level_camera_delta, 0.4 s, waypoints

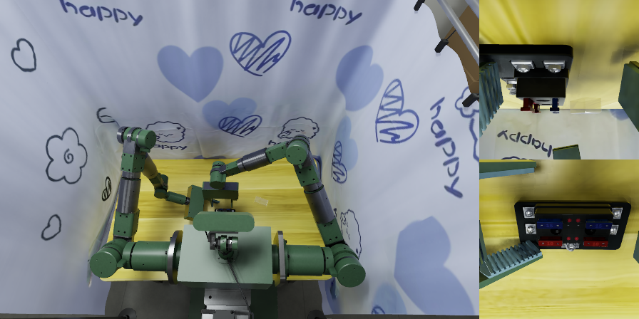R -89 1180 448, -1 99 -17, 100 1 -3, 85. L -121 1231 441, 80 60 -3, 3 0 100, 66. Camera 1252, 0 86 50, 100 1 0

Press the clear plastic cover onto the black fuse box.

R658515518514532496501 L500500500500500500501
